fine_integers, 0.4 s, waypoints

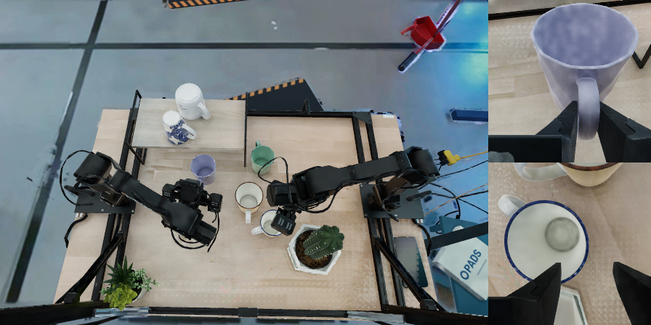R -62 -110 147, -2 22 -98, 90 -43 -11, 38. L 20 170 127, 81 -15 -57, -19 -98 -1, 12. Camera -288 16 1037, 40 0 -92, 2 -100 0
-6173,-10978,14724,-24955,-15593,-1425,3813,1995,16957,12686,27012,-2570,14141,1204

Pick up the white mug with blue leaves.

-5956,-9754,10993,-24632,-16223,-1298,3840,5841,16275,9716,26945,-2392,14264,0
